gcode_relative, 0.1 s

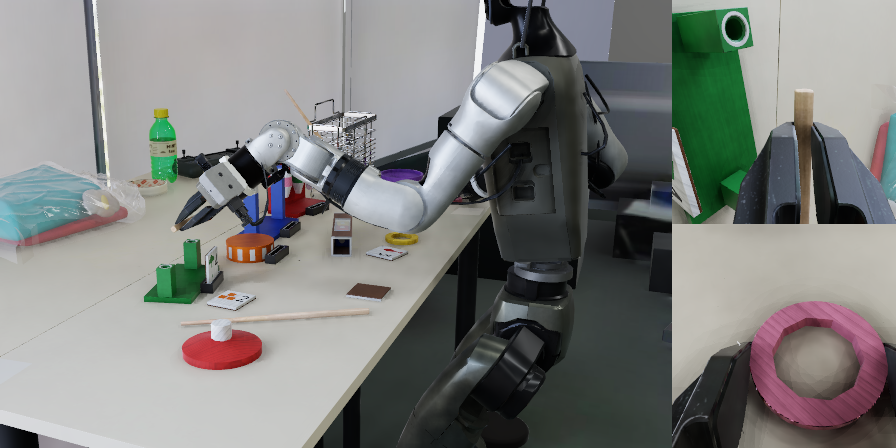R 183 -367 9, 75 -44 -50, -50 -86 0, 55. L 414 255 98, 70 31 -65, 67 4 74, 7. Camera -159 1178 400, 34 -90 -27, -93 -35 0

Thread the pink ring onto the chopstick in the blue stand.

T1 G91 G1 X-0.5 Y4.7 Z9.8 A3.0 B-0.4 C0.6 S44.3
T2 G91 G1 X0.0 Y0.0 Z0.0 A0.0 B0.0 C0.0 S0.0
